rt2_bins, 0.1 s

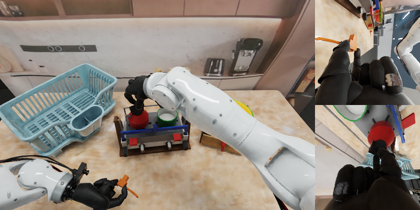R 534 85 232, -15 30 -94, -89 -46 -1, 12, tips 2 -140 181, -3 -158 180, -10 -140 106, 3 -137 95, 18 -130 87. L 293 118 109, 53 -45 -72, -47 -86 19, 23, tips -4 137 181, -2 171 177, -15 141 92, 4 140 85, 17 139 82. Camera 92 -13 692, 70 2 -71, 2 -100 -1

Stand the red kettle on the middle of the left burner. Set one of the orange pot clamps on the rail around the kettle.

0 128 128 126 128 128 128 255 128 128 128 128 128 128 128 128 128 128 128 128 128 128 128 128 128 128 128 128 128 255 128 128 128 128 128 128 128 128 128 128 128 128 128 128 128
